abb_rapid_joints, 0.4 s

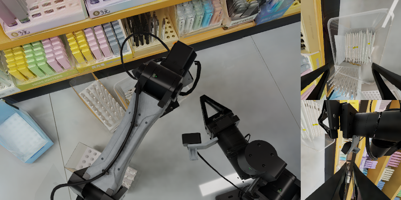R joints 29 35 21 5 20 -97, 276 -185 240, 98 16 -14, 11 19 98, 14. L joints -49 144 155 -87 -16 30, 378 -85 154, 37 1 -93, -91 -23 -36, 98. Camera 150 -3 792, 30 -10 -95, -30 -95 0
T_ROB_R: MoveAbsJ [29.5,34.7,21.5,4.7,20.1,-96.8], vmax, fine, tool0;
T_ROB_R: g_MoveTo 14.5;
T_ROB_L: MoveAbsJ [-48.7,143.9,154.5,-86.7,-16.4,30.0], vmax, fine, tool0;
T_ROB_L: g_MoveTo 97.7;

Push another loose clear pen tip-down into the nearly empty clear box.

T_ROB_R: MoveAbsJ [29.4,34.0,22.4,5.0,20.0,-96.2], vmax, fine, tool0;
T_ROB_R: g_MoveTo 13.4;
T_ROB_L: MoveAbsJ [-48.7,145.9,154.6,-84.7,-16.5,30.7], vmax, fine, tool0;
T_ROB_L: g_MoveTo 98.0;
